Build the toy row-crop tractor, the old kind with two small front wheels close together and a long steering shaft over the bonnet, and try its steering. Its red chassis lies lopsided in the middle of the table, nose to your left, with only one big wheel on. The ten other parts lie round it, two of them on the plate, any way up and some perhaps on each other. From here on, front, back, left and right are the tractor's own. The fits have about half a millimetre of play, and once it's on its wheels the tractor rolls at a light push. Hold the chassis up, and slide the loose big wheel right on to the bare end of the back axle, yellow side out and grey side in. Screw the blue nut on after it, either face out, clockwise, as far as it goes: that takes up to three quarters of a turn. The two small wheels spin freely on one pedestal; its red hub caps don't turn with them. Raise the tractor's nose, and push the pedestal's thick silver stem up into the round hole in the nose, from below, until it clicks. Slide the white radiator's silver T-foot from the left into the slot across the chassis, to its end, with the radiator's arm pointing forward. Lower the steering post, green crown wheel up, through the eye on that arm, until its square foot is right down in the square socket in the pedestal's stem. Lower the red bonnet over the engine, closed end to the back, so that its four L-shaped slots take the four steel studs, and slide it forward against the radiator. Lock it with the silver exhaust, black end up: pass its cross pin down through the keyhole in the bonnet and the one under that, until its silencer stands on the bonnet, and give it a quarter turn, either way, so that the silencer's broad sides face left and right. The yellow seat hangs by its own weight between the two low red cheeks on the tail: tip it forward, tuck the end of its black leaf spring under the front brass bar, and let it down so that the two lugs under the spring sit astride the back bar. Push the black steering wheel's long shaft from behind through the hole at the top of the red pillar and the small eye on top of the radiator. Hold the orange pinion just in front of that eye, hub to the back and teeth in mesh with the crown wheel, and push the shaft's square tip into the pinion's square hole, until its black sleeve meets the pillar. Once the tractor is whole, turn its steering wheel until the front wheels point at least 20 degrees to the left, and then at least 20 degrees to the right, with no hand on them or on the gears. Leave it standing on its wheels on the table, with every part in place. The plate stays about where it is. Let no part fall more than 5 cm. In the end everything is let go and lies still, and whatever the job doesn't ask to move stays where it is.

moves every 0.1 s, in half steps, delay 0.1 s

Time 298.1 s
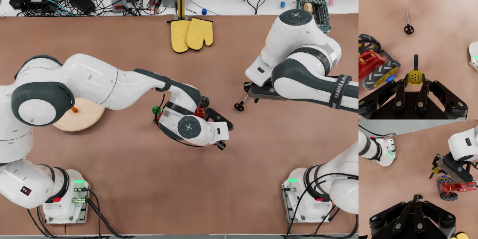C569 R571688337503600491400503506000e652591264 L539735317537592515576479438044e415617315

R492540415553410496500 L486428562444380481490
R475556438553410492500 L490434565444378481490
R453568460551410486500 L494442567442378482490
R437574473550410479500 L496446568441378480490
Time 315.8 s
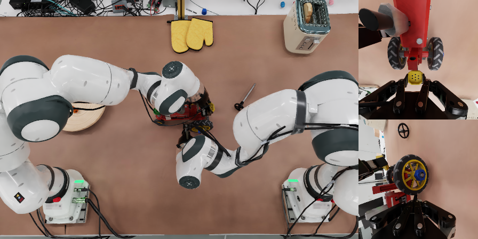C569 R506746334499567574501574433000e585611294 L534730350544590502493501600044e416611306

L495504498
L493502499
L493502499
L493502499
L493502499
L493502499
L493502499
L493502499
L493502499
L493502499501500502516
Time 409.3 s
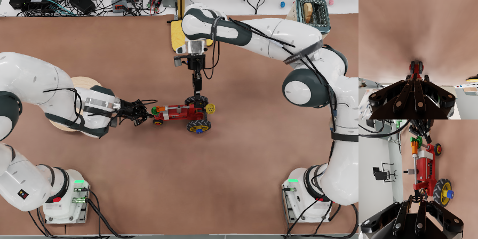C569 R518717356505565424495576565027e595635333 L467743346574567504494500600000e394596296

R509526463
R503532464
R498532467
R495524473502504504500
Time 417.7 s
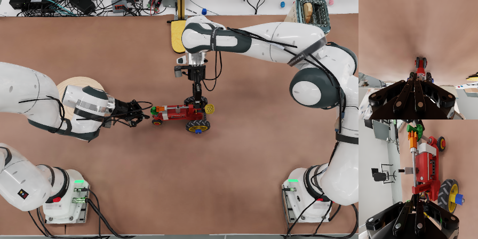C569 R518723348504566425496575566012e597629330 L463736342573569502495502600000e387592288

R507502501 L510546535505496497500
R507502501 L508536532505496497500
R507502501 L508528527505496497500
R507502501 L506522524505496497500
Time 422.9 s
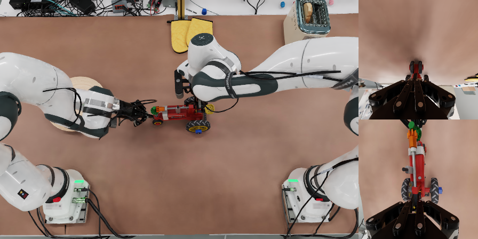C569 R518724349502599485493515599012e606601302 L466743346574567506493499600000e393596296

R512502493547502502490 L504500503
R511502496542502502490
R510502497539502501490
R508502498535500501490
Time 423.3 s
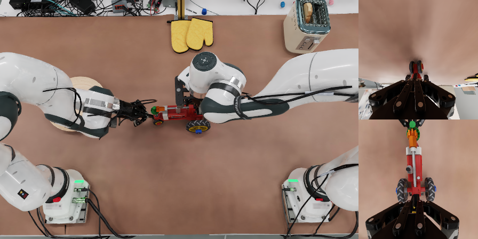C569 R518724350500600508494492599012e608598295 L467743346574567506493499600000e393596296

R506502499533500502490
R506500499530500502490
R504500500529500503490
R504500500524500503490
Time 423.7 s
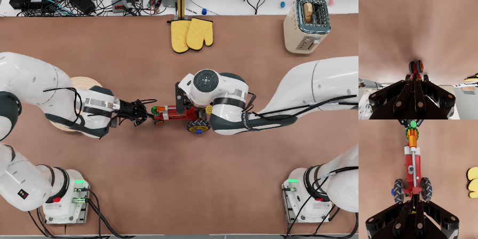C569 R519724350500597525494475597012e609596291 L467743346574567506493499600000e393596296

R504500503523500504490
R504498503518500504490
R502498504515500503490
R502498504511500503490
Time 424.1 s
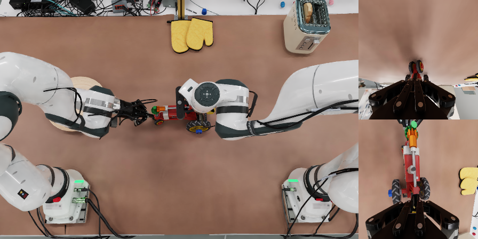C569 R519724350500594534495466594012e610596290 L467743346574567506493499600000e393596296

R501498502508500502490
hold
hold
hold
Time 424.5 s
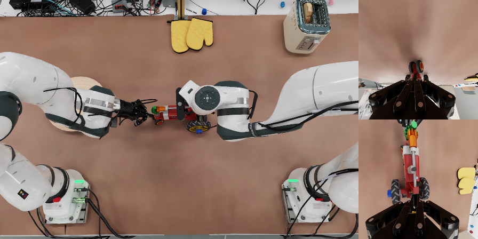C569 R519724350499593537495463593012e610596290 L467743346574567506493499600000e394596296

hold
hold
hold
hold
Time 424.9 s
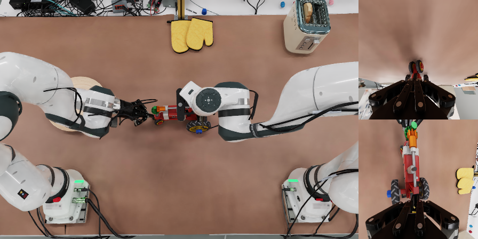C569 R519724350499593538495462592012e610595289 L467743346574567506493499600000e394596296

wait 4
R500498504497500499490
R498496505496500500490
R498496508487502500490
R496494509478502501490
R494496510468500499490
R492496511461498499490 L496502502
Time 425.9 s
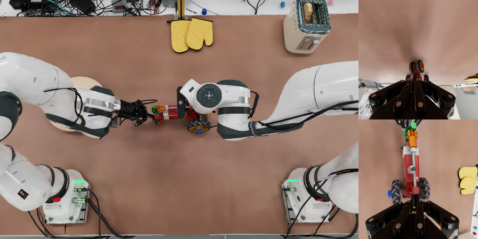C569 R519724350498595533496467594012e610595290 L468743346574567505494499600000e394596296

R491496512457498496490 L495502503
R486496512454498495490 L495502503
R479498512452496496490 L495500503
R475500509452496499490 L495500503
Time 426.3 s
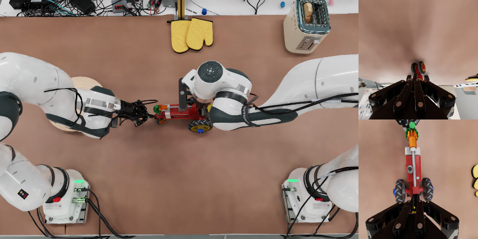C569 R521724351500599514497486599012e610596292 L468743346574567505494499600000e394596296

R473502505449496498490 L495500503
R474504503447496499490 L495500503
R474504503447496499490 L495500503
R475506500446496502490 L495500503
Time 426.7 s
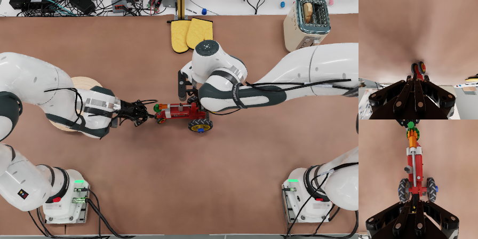C569 R521723351502600492497508600012e608599298 L467743346574567505494499600000e394596296

R474506498449496503490
R476508497449496503490
R475506496452494504490
R475506496455496504490
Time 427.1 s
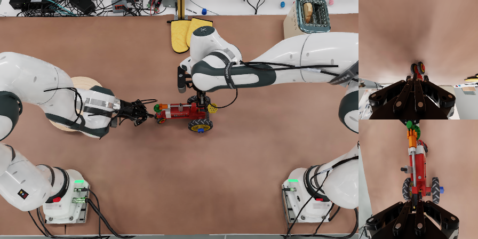C569 R522723351504596472498528596012e605604306 L467743346574567506493499600000e394596297

R474506498458496507490
R474506498461496508490
R474504498463496507490
R474504498463496507490
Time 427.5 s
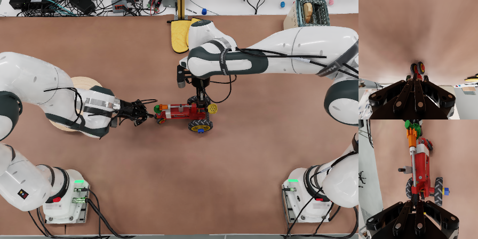C569 R522724350505590457498543590012e602609313 L467743346574567506493499600000e394596297

R476504497465496508490
R476504497468496508490
R477502495473496508490
R478502494475496509490
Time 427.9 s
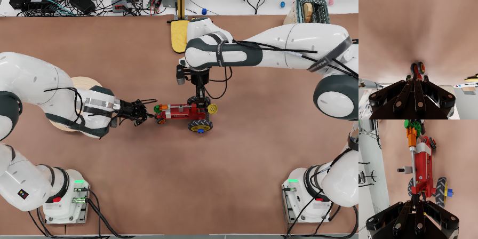C569 R522723349507585447499553585012e601613318 L467743346574567506493499600000e394596297

R478502494481498511490
R478502494483498511490
R478502494485498510490
R479502495485498510490
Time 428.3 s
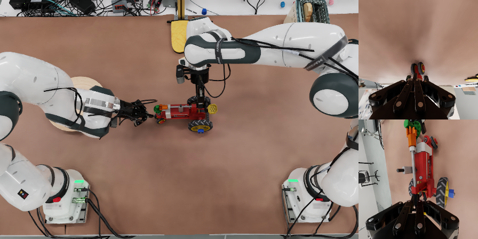C569 R522724349507583444499556583012e600615319 L467743346574567505493499600000e394596297

R479502495485498510490
R479502495487498509490
R482502496490498508490
R486502496496498505490
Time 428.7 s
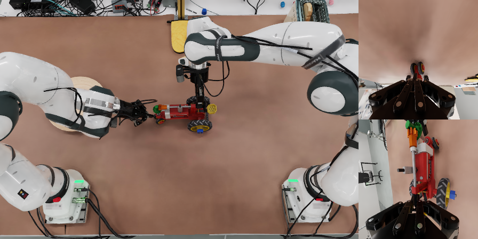C569 R521724349505580440497560580012e600617321 L467743346574567505493499600000e394596297

R492502498
R498502496
R503502496
R504502498
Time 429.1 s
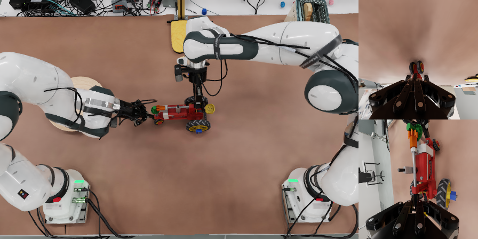C569 R519724349504579439495561579012e600619323 L467743346574567505493499600000e394596297

R504502498
R504502498
R504502498
R504502498
R504502498
R504502498
R504502498
R504502498502500499518
R504502498502500499518
R504502498502500499518
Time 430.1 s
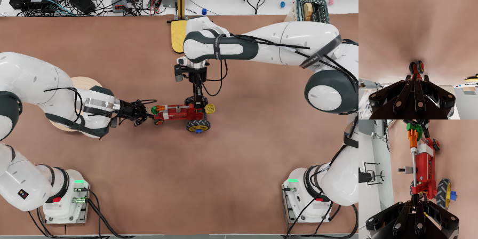C569 R519724349504579439495561579016e600619323 L467743346574567506493499600000e394596297

R505500497502500499508
R505494502
R505490504
R506490506
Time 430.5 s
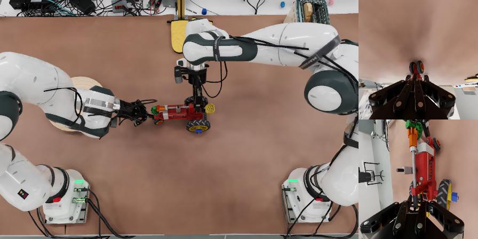C569 R518725348504579439495561579029e599619323 L467743346574567505493499600000e394596297

R505490504
R504490503
R503490501
R502494499
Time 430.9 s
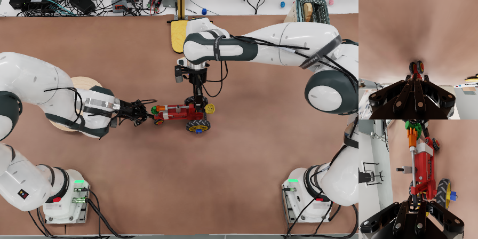C569 R519724349503580440495561579029e599619322 L467743346574567505493499600000e394596297

R504496498
R504500498
R505502497
R504502495
R504502495
R504500498
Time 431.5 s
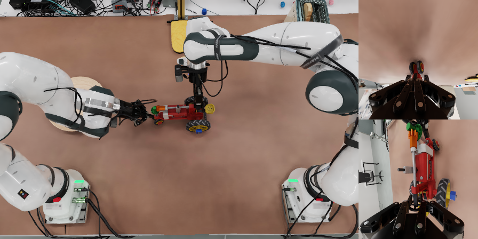C569 R519724349503580440495560580029e600618322 L467743346574567505493499600000e394596297

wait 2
R498492508
R494486515501500502500
R495468523504500503500
R495450532505500502500
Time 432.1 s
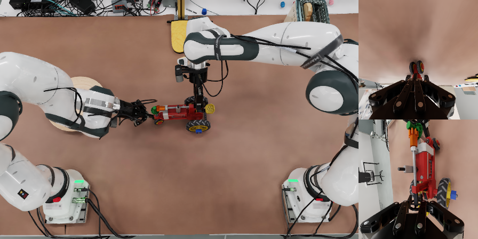C569 R519723349504580440495560580029e600618322 L467743346574567505493499600000e394596297

R501440522516498500500
R507440512524496498500
R511456494542496498500
R513474477555498497500
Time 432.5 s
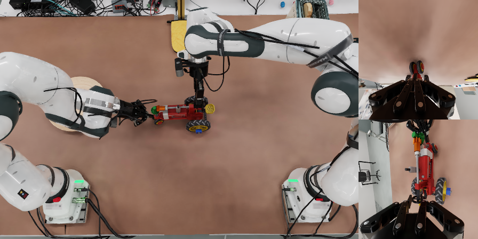C569 R519715352504584445493555583029e602614318 L467743346574567505493499600000e394596297

R510492467568500499500
R513500461573500501500
R515502465574502503500
R515502469574502505500
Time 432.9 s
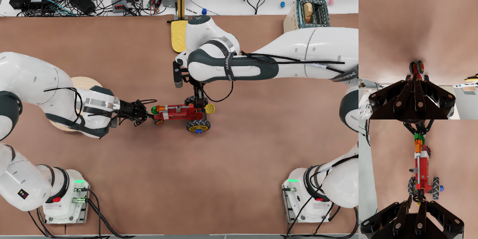C569 R519714350504597475492525596029e606602304 L467743346574567505493499600000e394596297

R512502475574502505500
R509502479572502506500
R500502479568502508500
R493502479565500510500
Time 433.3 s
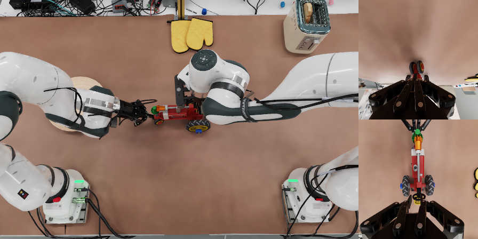C569 R520715347504599514492486599029e612595289 L467743346574567505493499600000e394596297

R488502477563498511500
R484502475560498513500
R482506471559498511500
R483508468558498510500
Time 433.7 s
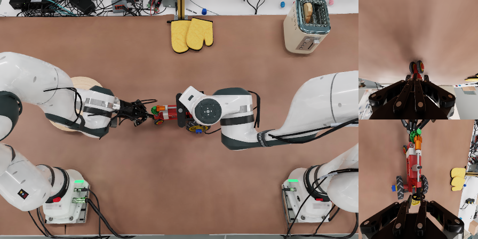C569 R521716345501588548492453588029e614593283 L467743346574567506493499600000e394596296

R487506475555500509500
R487504484555502509500
R485502497543502508500
R480500504534502509500
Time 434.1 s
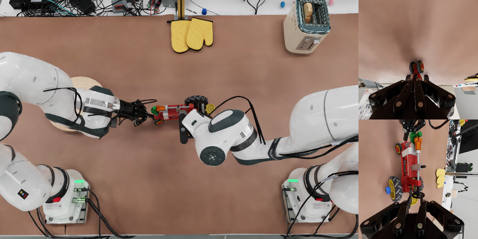C569 R522716342499569572493428569029e613593281 L467743346574567506493499600000e393596296

R478502505520502507500
R477504504510502506500
R477506499503500505500
R473504497
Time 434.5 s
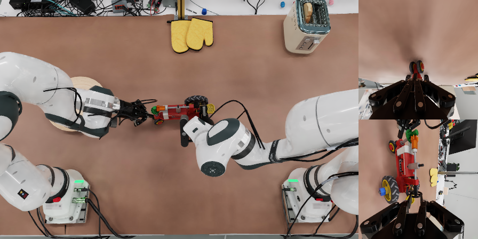C569 R523716343499561579494421561029e611594281 L467743346574567506493499600000e393596296

R473504497
R473504497
R475506496
R480508497
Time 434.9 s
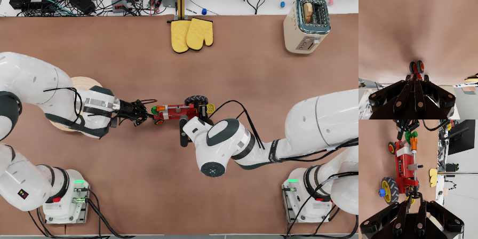C569 R521715343498561580495421560029e610594281 L467743346574567505493499600000e393596296

R488508500
R494504501
hold
hold
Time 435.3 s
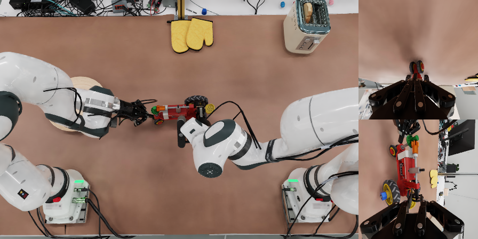C569 R519717343497561579496421561029e608595283 L467743346574567505493499600000e393596296

R504496500
R504496500
R504496500
R504496500
R504496500
R504496500
R504496500
R504496500
R504496500
R504496500
R504496500
R504496500
R507502505
R510508510501500502500
R507520521
R502532533498500505500
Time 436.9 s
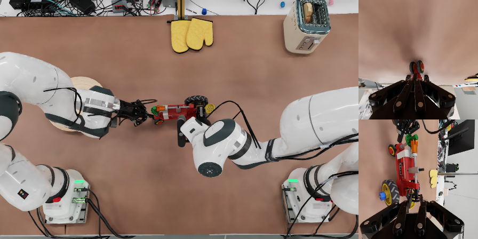C569 R519717344498560580496420560029e608595283 L467743346574567505493499600000e393596296

R495538537
R491546537
R489546529
R485544522495498503500
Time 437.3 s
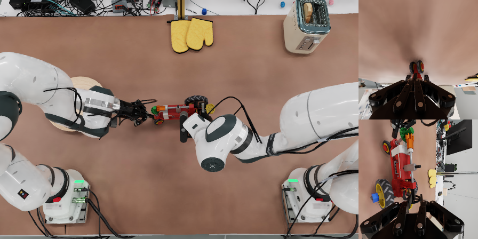C569 R521718349497559581497419559029e608595285 L467743346574567505493499600000e393596296

R481538515
R478532510
R479528507
R479526507
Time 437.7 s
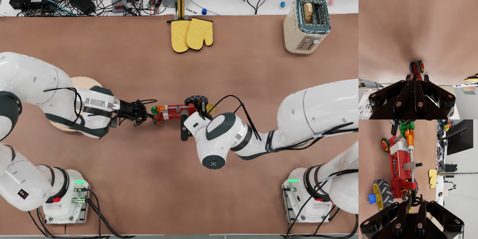C569 R521720351496559581497419559029e607596286 L467743346574567505493499600000e393596296

R479524507
R481524506
R482524505
R488518502
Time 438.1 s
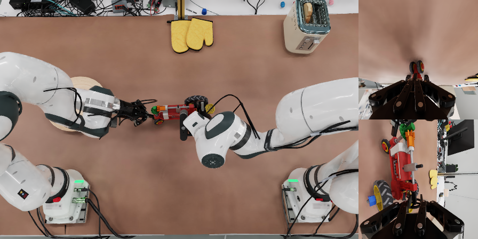C569 R520722351495560580498420560029e606596287 L467743346574567505493499600000e393596296

R491510500
R495502498
R498494496
R501492497
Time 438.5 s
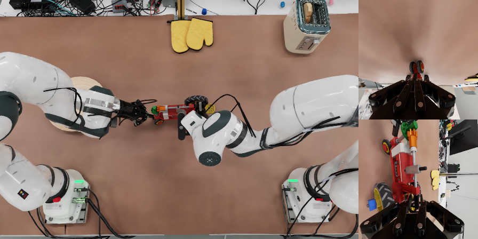C569 R518724352495561579498421561029e604598289 L467743346574567505493499600000e393596296

R503492496
R506492499
R506492499
R507492501
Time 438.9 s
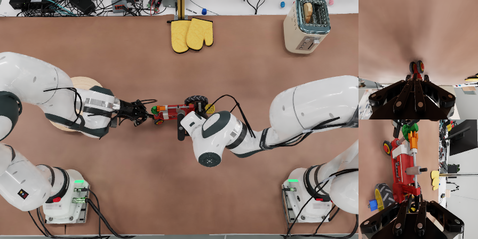C569 R518724351495561579498421561029e604598289 L467743346574567505493499600000e393596296

R507492501
R506492499
R506492499
R506494499
R508498498
R508500498
R505500497
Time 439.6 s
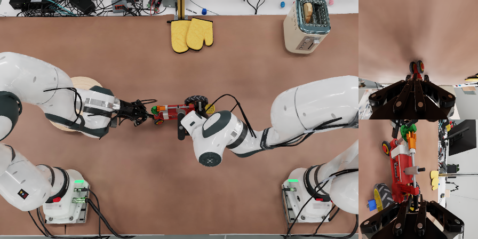C569 R518723352495561579498421561029e604597289 L467743346574567505493499600000e393596296

hold
hold
R500500500499500498470
R500502500499500498470
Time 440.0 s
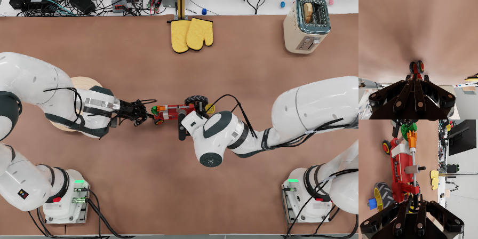C569 R519723351495561579498421561028e605597288 L467743346574567505493499600000e393596296

R500502500499500498472
R500502500499500498485
R500502500499500498486
R500502500499500498486
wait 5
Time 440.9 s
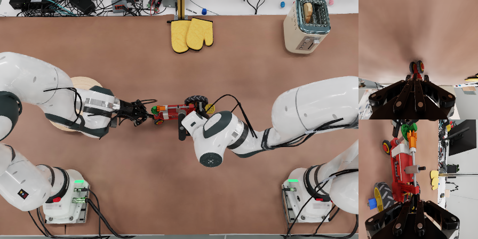C569 R519723351495561579497420561014e605597288 L467743346574567506493499600000e393596296

hold
hold
hold
R500498504
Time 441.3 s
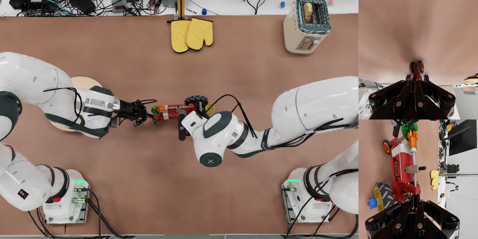C569 R519723351495561579497421561014e605597288 L467743346574567506493499600000e393596296

R499496507496502502490
R501494511488502502490
R503494514479502500490
R502496512469502501490
R502496512462500501490
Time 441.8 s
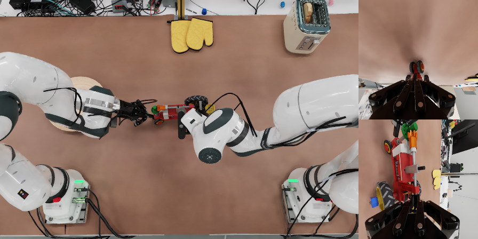C569 R519723351497566575497425566014e606597288 L467743346574567506493499600000e393596296

R501498511457500501490
R500500509457498501490
R498500508457498501490
R494500506459498500490
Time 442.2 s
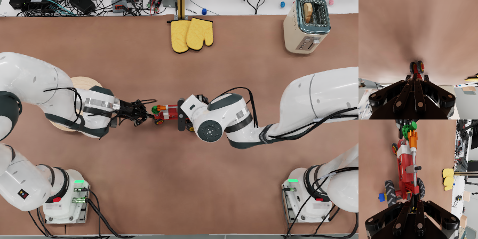C569 R519724351498582557497443582014e610595289 L467743346574567506493499600000e393596296

R492500507459498500490
R492500507459498500490
R490500508460498501490
R486498508460498501490
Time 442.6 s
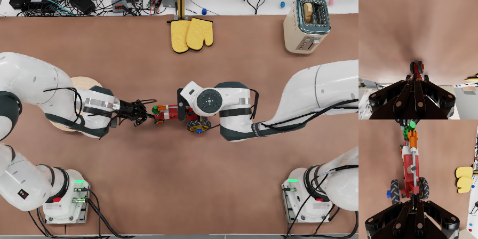C569 R520724351499593536496464593014e611595291 L467743346574567506493499600000e393596296

R481498508460498501490
R478498510457498501490
R474498510457500501490
R472500511457500501490
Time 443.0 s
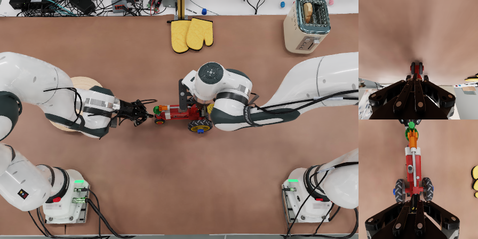C569 R521724350499599514495486599014e611596294 L467743346574567506493499600000e393596296

R473500508457500501490
R474500510459500500490
R474502507462500501490
R474502507462500501490
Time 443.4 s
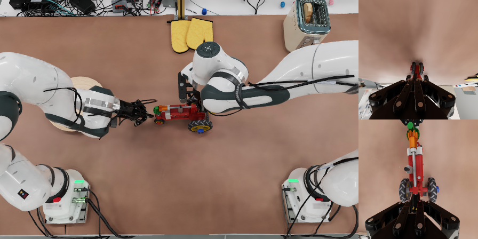C569 R521724350500600492495508600014e610599300 L467743346574567506493499600000e393596296

R476502506464500501490
R478502505466500500490
R478502505470500500490
R480502504471500502490
